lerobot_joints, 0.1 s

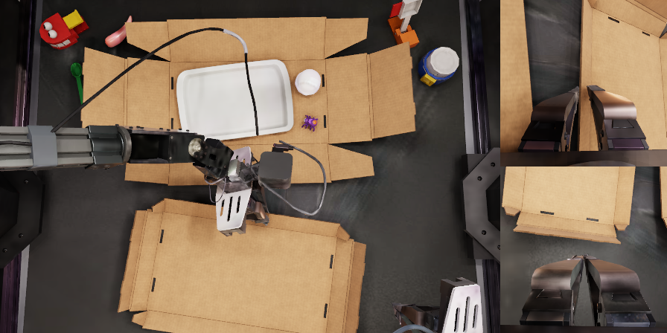R joints 48 -12 37 -29 61 61, -149 -208 143, 20 39 -90, 98 -4 20, 0. L joints 12 26 22 -67 32 63, -16 -20 21, -45 -49 -75, -88 11 46, 8. Camera -10 5 717, 12 0 -99, 0 -100 0
{"right_j1.pos": 47.9, "right_j2.pos": -11.8, "right_j3.pos": 37.4, "right_j4.pos": -28.9, "right_j5.pos": 61.2, "right_j6.pos": 61.2, "right_grip.pos": 0, "left_j1.pos": 11.6, "left_j2.pos": 26.1, "left_j3.pos": 22.3, "left_j4.pos": -67.2, "left_j5.pos": 32.2, "left_j6.pos": 62.8, "left_grip.pos": 12}

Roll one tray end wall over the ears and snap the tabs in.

{"right_j1.pos": 47.9, "right_j2.pos": -11.8, "right_j3.pos": 37.4, "right_j4.pos": -28.9, "right_j5.pos": 61.2, "right_j6.pos": 61.2, "right_grip.pos": 0, "left_j1.pos": 11.3, "left_j2.pos": 26.0, "left_j3.pos": 22.6, "left_j4.pos": -67.0, "left_j5.pos": 32.3, "left_j6.pos": 63.0, "left_grip.pos": 0}
